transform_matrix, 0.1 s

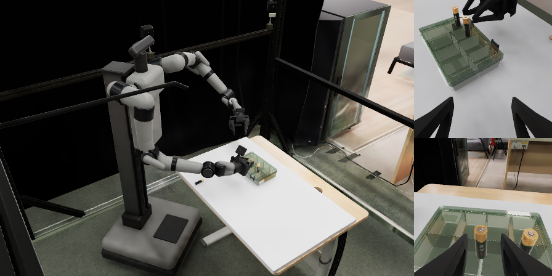R 520 54 96, 44 88 -20, 89 -45 -1, 33. L 415 245 126, 33 -81 -48, -92 -38 1, 59. Camera 839 -1451 1282, -28 78 -56, 94 34 0
right matrix: 0.096 0.893 0.440 0.520 0.175 -0.450 0.876 0.054 0.980 -0.007 -0.200 0.096; gripper: 0.033
left matrix: 0.187 -0.924 0.332 0.415 -0.439 -0.381 -0.814 0.245 0.879 0.007 -0.477 0.126; gripper: 0.059

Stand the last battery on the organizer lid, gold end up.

right matrix: 0.218 0.891 0.398 0.494 0.369 -0.453 0.812 0.031 0.903 -0.030 -0.428 0.102; gripper: 0.034
left matrix: 0.188 -0.925 0.330 0.415 -0.440 -0.380 -0.814 0.245 0.878 0.007 -0.478 0.126; gripper: 0.061
